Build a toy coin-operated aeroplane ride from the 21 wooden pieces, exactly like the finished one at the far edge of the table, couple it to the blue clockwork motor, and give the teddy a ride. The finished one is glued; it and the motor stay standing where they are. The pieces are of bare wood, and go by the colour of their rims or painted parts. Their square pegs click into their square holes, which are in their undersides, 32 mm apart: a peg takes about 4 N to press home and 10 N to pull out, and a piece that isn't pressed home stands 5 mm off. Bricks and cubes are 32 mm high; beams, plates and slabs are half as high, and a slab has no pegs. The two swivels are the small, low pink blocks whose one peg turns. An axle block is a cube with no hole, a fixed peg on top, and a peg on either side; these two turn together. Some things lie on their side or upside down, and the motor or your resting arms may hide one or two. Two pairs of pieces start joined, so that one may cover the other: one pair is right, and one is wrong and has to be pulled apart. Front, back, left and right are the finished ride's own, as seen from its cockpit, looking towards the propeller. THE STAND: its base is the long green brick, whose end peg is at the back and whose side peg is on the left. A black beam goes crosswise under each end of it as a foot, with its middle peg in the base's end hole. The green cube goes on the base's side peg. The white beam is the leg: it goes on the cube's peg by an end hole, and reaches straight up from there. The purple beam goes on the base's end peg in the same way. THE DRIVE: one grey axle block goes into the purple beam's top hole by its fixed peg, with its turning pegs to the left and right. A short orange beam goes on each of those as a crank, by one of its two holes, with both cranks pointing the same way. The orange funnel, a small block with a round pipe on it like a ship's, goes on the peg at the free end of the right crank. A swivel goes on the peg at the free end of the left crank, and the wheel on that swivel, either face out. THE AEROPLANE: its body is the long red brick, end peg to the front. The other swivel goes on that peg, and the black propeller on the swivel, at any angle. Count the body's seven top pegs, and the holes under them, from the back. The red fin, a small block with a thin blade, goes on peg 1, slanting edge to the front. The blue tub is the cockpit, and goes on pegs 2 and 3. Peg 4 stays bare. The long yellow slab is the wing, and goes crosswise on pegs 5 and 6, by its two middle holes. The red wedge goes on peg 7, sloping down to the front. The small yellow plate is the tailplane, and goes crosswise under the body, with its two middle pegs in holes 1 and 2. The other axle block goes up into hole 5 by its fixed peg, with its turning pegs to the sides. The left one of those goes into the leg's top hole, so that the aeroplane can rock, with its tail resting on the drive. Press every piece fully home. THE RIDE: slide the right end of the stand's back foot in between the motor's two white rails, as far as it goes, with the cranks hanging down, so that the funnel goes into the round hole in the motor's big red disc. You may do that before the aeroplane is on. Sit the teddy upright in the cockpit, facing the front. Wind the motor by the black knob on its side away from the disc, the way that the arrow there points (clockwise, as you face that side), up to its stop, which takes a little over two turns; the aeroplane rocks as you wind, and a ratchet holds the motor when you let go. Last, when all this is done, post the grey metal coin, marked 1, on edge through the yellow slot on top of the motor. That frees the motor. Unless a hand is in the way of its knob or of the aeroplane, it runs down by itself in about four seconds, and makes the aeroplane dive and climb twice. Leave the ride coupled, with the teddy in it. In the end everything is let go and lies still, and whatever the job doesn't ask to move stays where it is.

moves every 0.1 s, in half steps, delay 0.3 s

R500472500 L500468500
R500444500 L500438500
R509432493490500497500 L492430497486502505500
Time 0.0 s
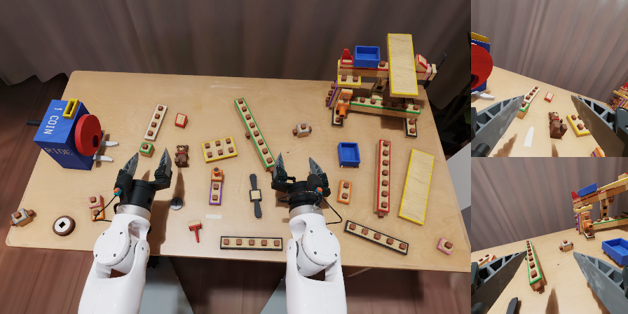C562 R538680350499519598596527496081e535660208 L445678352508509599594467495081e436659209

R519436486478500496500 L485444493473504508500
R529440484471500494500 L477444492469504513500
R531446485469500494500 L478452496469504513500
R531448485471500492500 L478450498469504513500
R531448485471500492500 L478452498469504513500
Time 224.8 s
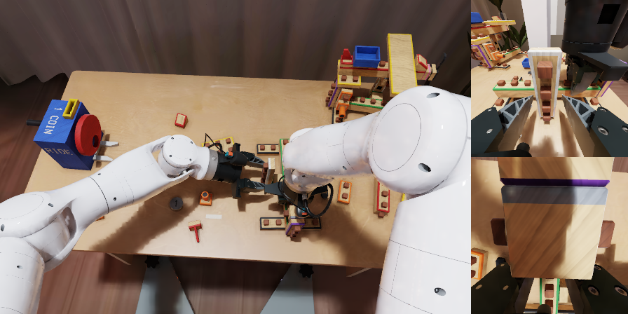C562 R535700323499600500400499498031e549565290 L522691339590543501500501400049e414630287

hold
R500500500500500498519
R500500500500500498519
R498500500500500500516
hold
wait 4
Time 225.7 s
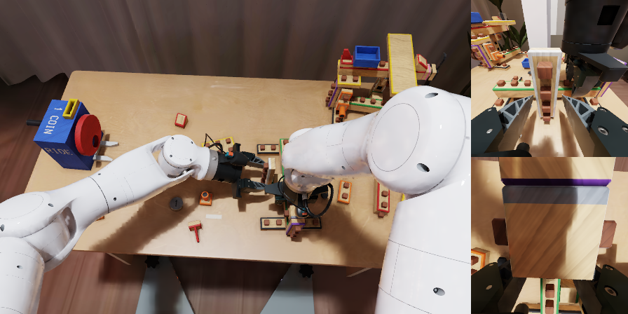C562 R535700323500600500400500498048e549564289 L522691339590543501500501400049e413629287

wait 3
R500472498 L476488500
R500444498 L450476500
R476430504508500499511 L433458512
R452430506516502499511 L436444521
R434452499518500501506 L450436532
R430474500518500501500 L461438535
R429486496516500499500 L467440537
R455490496510500499500 L478462524
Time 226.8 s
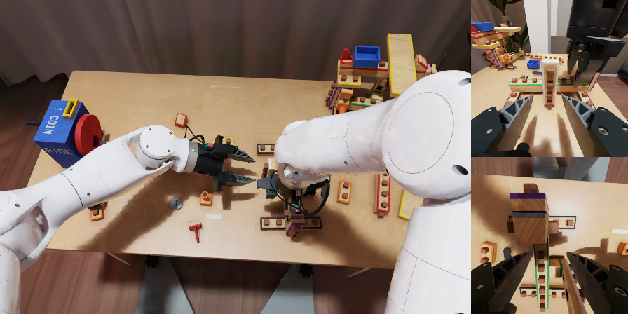C562 R529687324500600507400500500058e547555285 L510683342590544501500501400049e404625285

R453498496512500499500e488502503 L478462526
R442504499516502499500e479510508 L472454526
R423508490516500501500 L465440539
R453506492510498499500 L478462526
R453508490508498499500 L484470519e498498500
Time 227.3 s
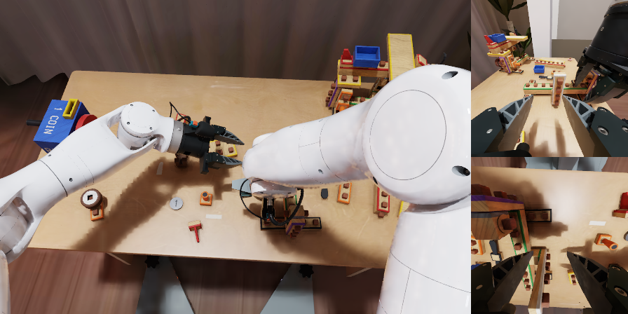C562 R514684324500598521400500502059e541552285 L503671348590544500500501400049e401619287

R442510497514502499500 L481470518e498498500
R425512492516500499500 L480464524
R453510492510500499500 L485478515
R455516494510500499500 L495488508
R452522500514502499500
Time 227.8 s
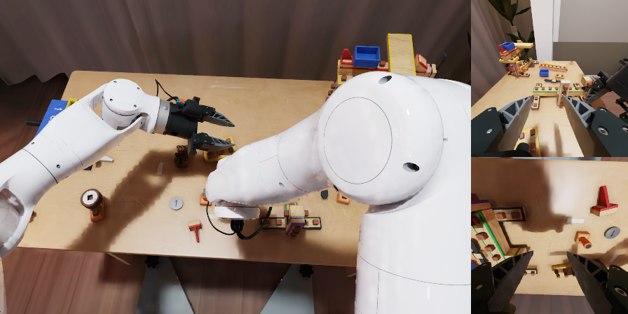C562 R499686324501594534400500503059e533555287 L497661354590543501500501400049e399616287

R445524492510498499500e471544514
R457520493508500497500e483542513
R473514494
R479512494504500500500
R482510499506500500500
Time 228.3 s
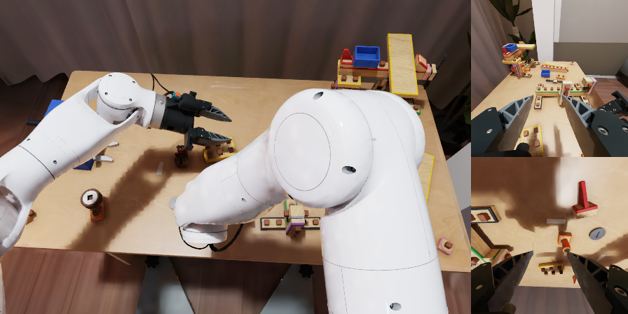C562 R487690324502590544400500504059e524562289 L496659356590543501500502400049e399615288

R480512498e499526508
R484510499504500500500e507526509
R488510499
R490508497502500500500
R488506499504500500500
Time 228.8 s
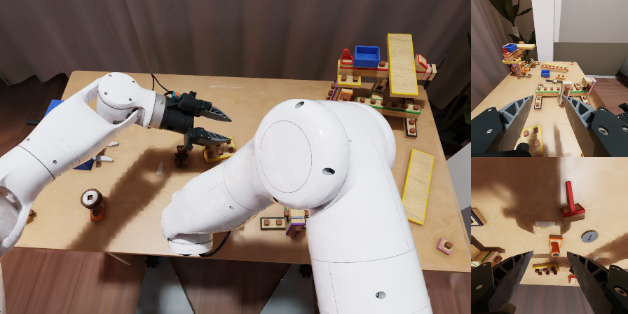C562 R481692323502588548400500504059e521568291 L496659356590543501500501400049e399615288

R486508499e502524506
R492506499e509520507
hold
hold
hold
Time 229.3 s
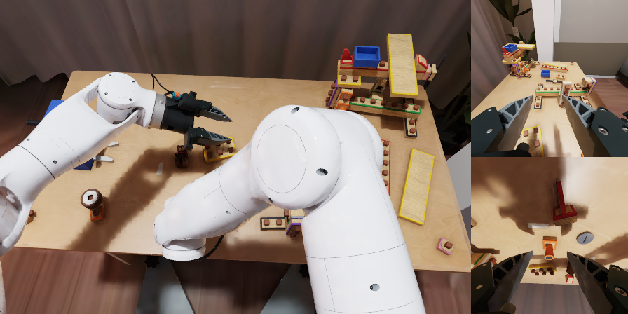C562 R478694323502587549400500504059e520573292 L496659356590543501500501400049e399615288

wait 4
R503516512502502500500
R504530520
R505532518502504500500
R503528512e509536507
R501524510e513534507
R502522506
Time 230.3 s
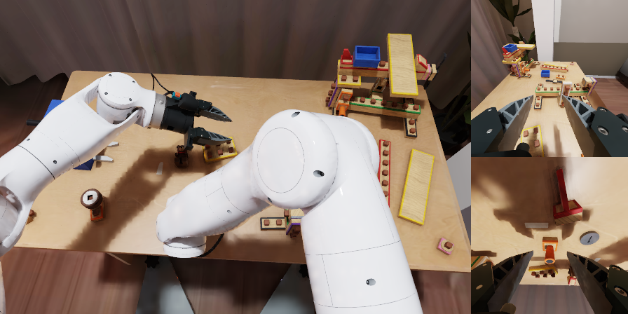C562 R479698326503586551400500506059e521576293 L496659356590543501500501400049e399615288

R500516506
R502512506
R500512504e510520503
R500514504e512524505
R500516504
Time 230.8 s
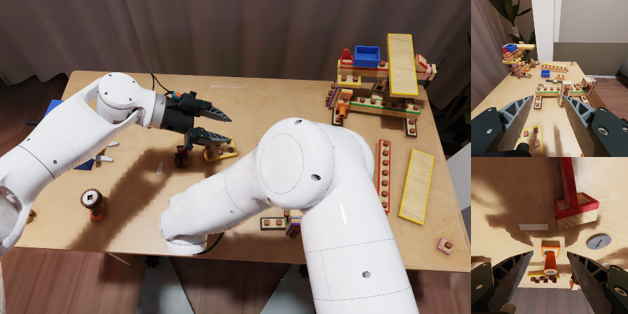C562 R479702328504586551400500508059e522582294 L496659356590543501500501400049e399615288

R500510504
R500504502500500500460
R500502498500500498460
R500502498500500498460
R500502498500500500470e506506501
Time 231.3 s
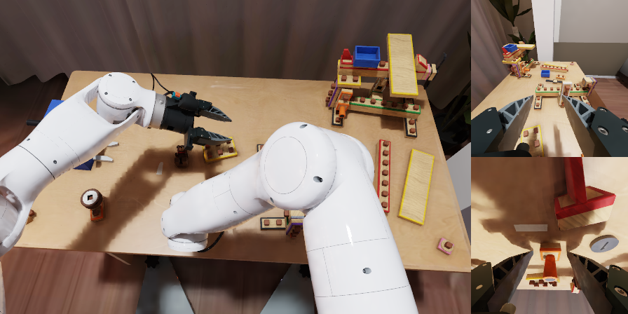C562 R479705330503586551400500507052e524586295 L496659356590543501500501400049e399615288

R500500498500500500470e508504501
R502500498498500500470
hold
hold
hold
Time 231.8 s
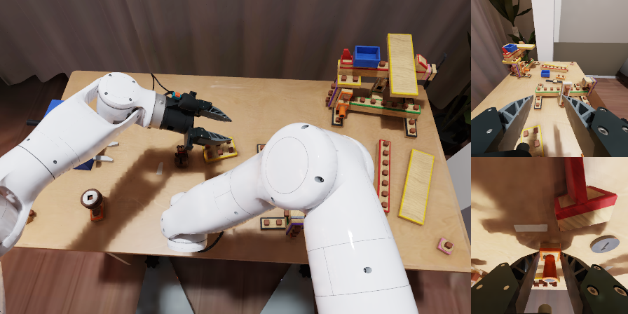C562 R479705330504586551400500508030e524586295 L496659356590543501500501400049e399615288

hold
R500472500
R502444500
R523420508502502500490
R545410510
R561400513502504500490
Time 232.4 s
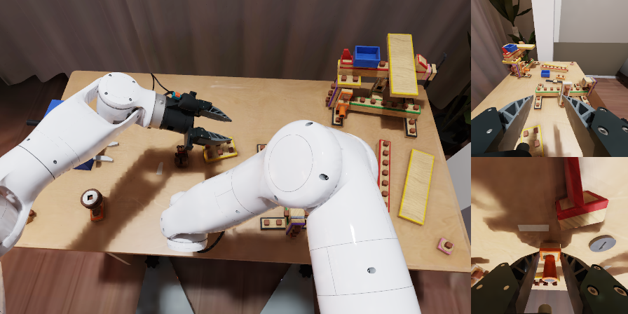C562 R479702329504586550400500507030e526583294 L496659356590543501500501400049e399615288

R565396513502506502490e584418477
R573398514502506502490e592424468
R579400514502506502490
R592414517502508500490
R602426518502508500490
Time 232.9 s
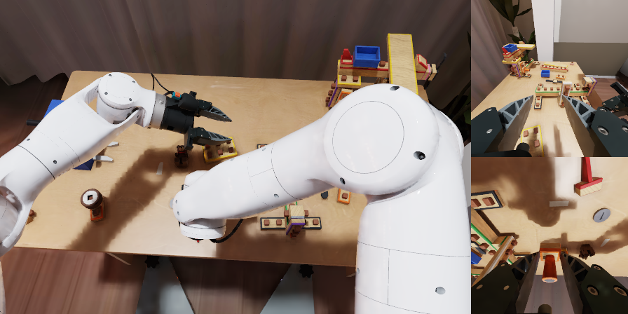C562 R494678330505587550400500510030e542564290 L496659356590543501500501400049e399615288

R595452514502508502490
R581468513504506502490
R575480510502506500490
R553486508
R553490508e544502474
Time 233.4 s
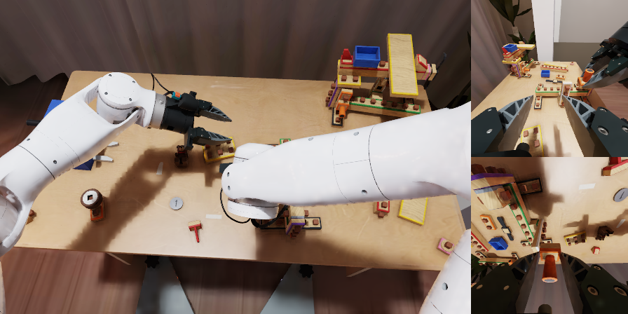C562 R514663332507586550401500514030e560552280 L496659356590543501500501400049e399615288

R563494509500504500490e552504470
R577496508500508502490
R555496508
R555502508
R563508509500504500490
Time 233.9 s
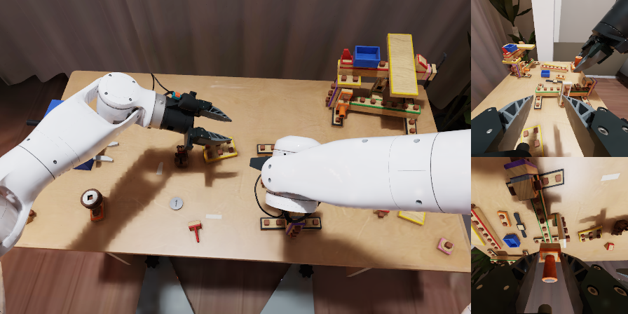C562 R531661334509586550402500518030e572551272 L496659356590543501500501400049e399615288

R577512508500508500490
R555506508
R551516506
R557528509502504500490
R569538506500506500490
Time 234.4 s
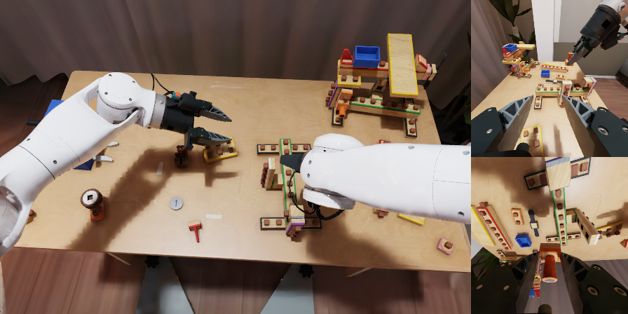C562 R544663335511586549402500521030e580552266 L496659356590543501500501400049e399615288

R548528504
R542534503500504500490
R545548504
R554560502498504500490
R538542501
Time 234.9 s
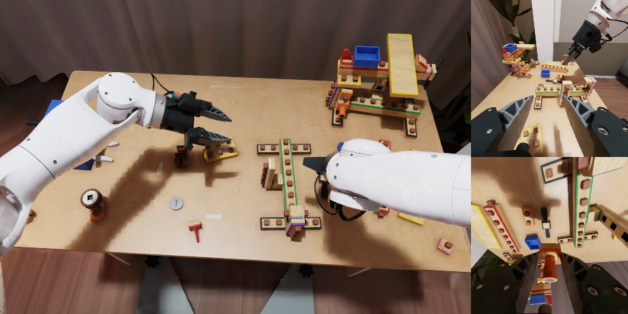C562 R557669337511586550403500523030e584556264 L496659356590543501500501400049e399615288

R534542503500504500490e513534507
R537550505e513538509
R538554501
R532544499500504498490
R520526500
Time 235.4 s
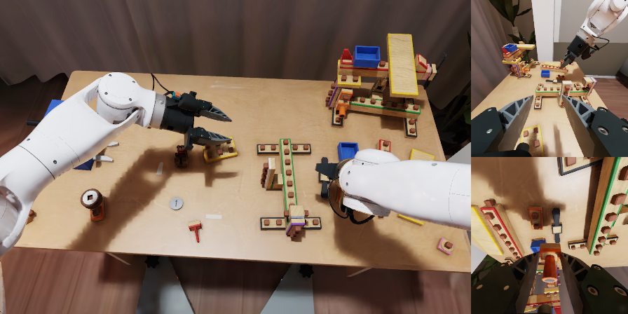C562 R567681338512586550403499525030e587563266 L496659356590543501500501400049e399615288

R514522501
R514520505
R514520503
R512516501
R512514501
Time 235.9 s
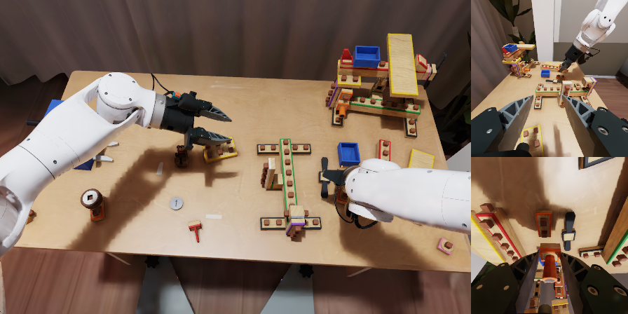C562 R573689338514586549404500527030e588568268 L496659356590543501500501400049e399615288

R512512503
R510512503
R510514501500502500490
R508510501
R504504502
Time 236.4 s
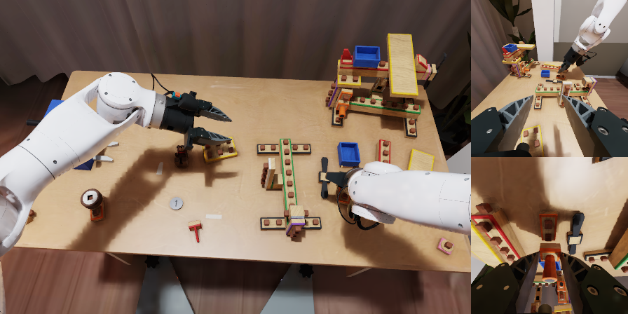C562 R575693339514586549404500527030e588571270 L496659356590543501500501400049e399615288

hold
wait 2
R500506502
R498510504500500502490
R498514502
R498514502
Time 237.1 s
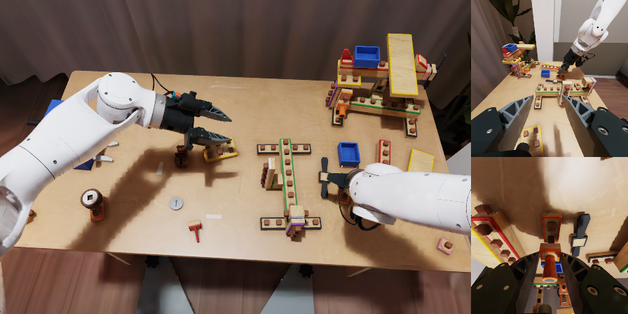C562 R577695339514586549404500527030e588572270 L496659356590543501500501400049e399615288

R498510500
R498504502
hold
hold
hold
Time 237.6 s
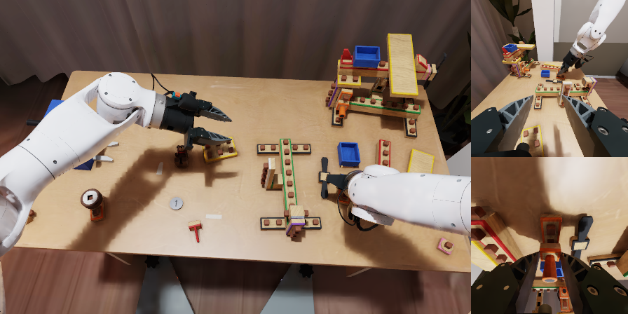C562 R576697339513586549404499528030e587574271 L496659356590543501500501400049e399615288

hold
R498500498492498503490
R498502494486498503490
R500496502492500501490
R498496504
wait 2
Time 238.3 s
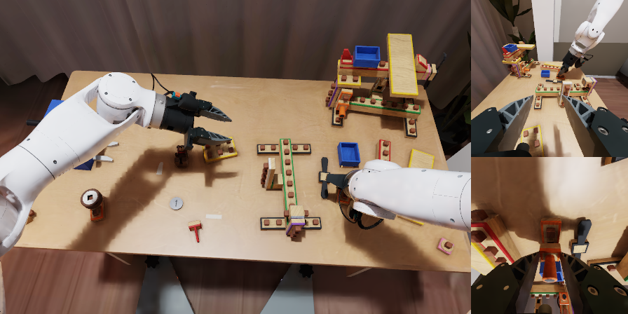C562 R576698338512589544404499527030e587574271 L496659356590543501500501400049e399615288

hold
R502500502
R504500502502500500490
R502502500
R502504498
R500508498
R500510498
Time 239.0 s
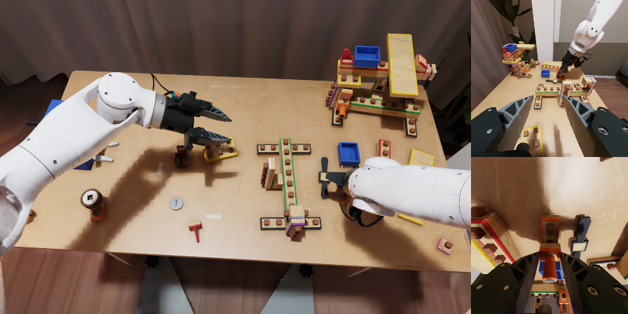C562 R576697339512589545404499527030e587574272 L496659356590543501500501400049e399615288

R500510498
R500508500
R500506500
hold
hold
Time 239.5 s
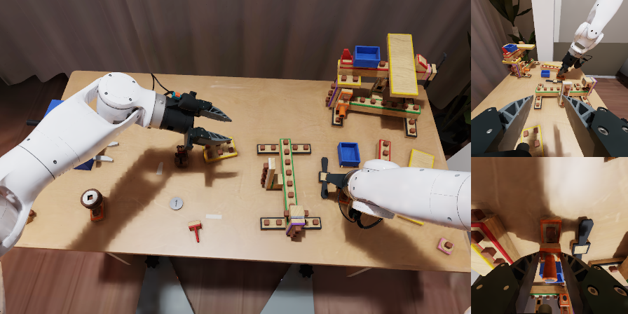C562 R576699339512589544404499527030e587575272 L496659356590543501500501400049e399615288

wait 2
R500504500
R500506500502502498490
R500510498
R500512496
R500512494
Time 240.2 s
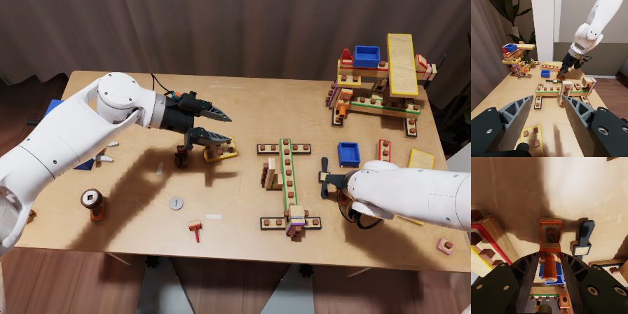C562 R576700339513588545404500527030e586575273 L496659356590543501500501400049e399615288

R500512494
R500510494
R500508494
R499504492
R499500492
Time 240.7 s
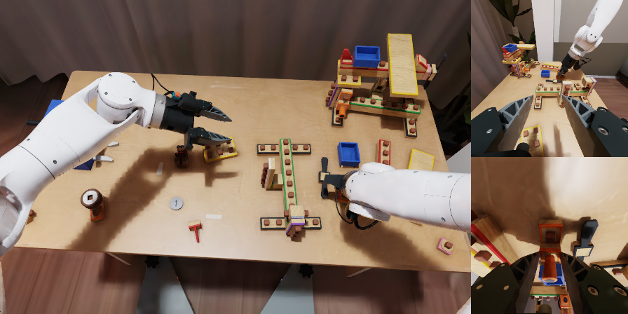C562 R576701340513588546404500528030e586576273 L496659356590543501500501400049e399615288

R499492492
R499486492
R502490498
R504496498
R504500498
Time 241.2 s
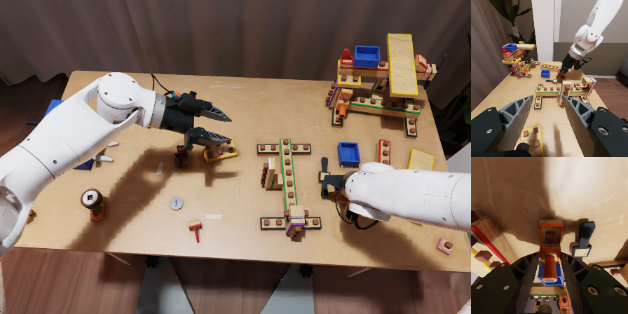C562 R576700339513588545404500527030e586576273 L496659356590543501500501400049e399615288

R504500498
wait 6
R500474498500500502490 L505506490510502497500
R498446498498502502490 L512512481520504496500
R494454499493508513490 L517522466528508494500
R486476497490514521490 L521524460533508491500
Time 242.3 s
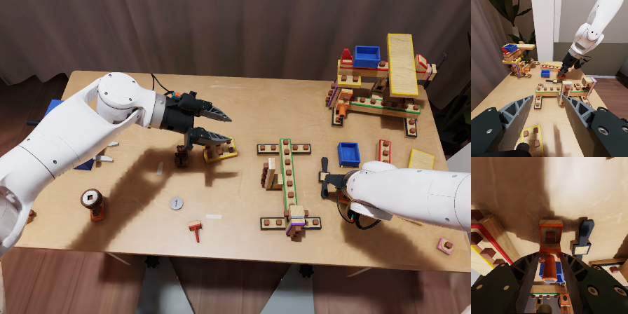C562 R576699338513588545404500528030e587575272 L496659355590543501500503400049e399616287

R488492495486518525490 L520530456534508493500
R484494495484518527490 L520528456534510493500
R486496495484520525490 L522526456535510491500
R485498493482520526490 L520528456533508491500
R485500491482518528490 L520528456534508493500
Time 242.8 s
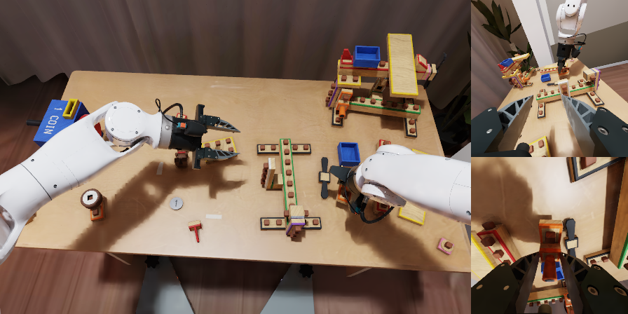C562 R573693335503594534408489538030e590571267 L502663348593536507495532405049e395619283

R489500493484518525490 L522526456534510493500
R487502491482520526490 L522526456533510491500
R487502491482520526490 L524526456533510491500e504534478
R487502491482520526490 L526526454533510491500e508536477
R487502489482518526490 L526522456533508489500
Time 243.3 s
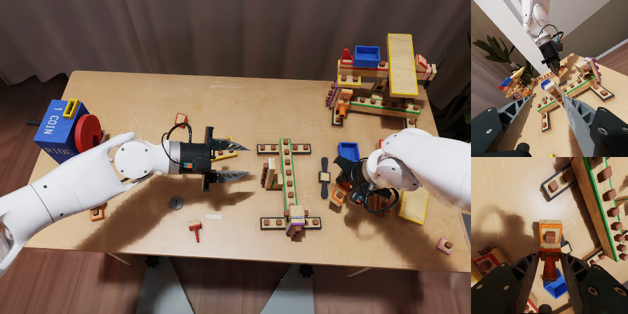C562 R569692332484597518421476557030e591573266 L507668339596526510491563423049e394624278

R487502489482518526490 L524524456533508491500
R489504489482520526490e504532502 L524522456533510491500
R489504489482520526490e504534502 L524522456533510491500
R487504487480520528490 L525524458533508491500
R487504487480518526490 L525524458533508491500
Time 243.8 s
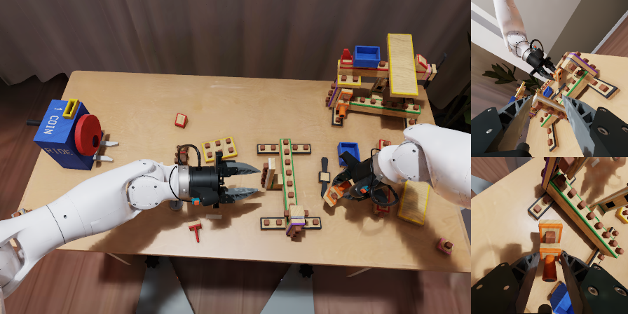C562 R565692329462592507439470574030e591578268 L514673329598515509491586449049e396632274

R489506487482518524490 L525524458533508491500
R487506487482518526490 L525524460533508491500
R487506487482518524490 L523526460532508493500
R493508493489510513490e505534494 L514518475518506497500
R491504491487510515490e507538489 L510514479514504497500
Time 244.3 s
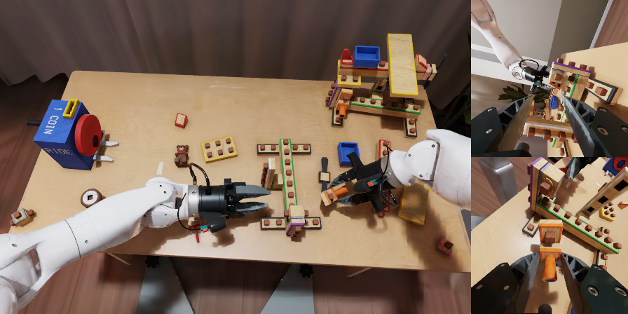C562 R561691326441581500462471588030e591585269 L520678319600505505496598481049e400638271

R487500491486516523490 L512512479518504495500
R493506491489512515490 L510512481512504497500
R493508491487512515490 L503508490
R487502491484516521490 Le501506492
R491506491489510515490e505536486
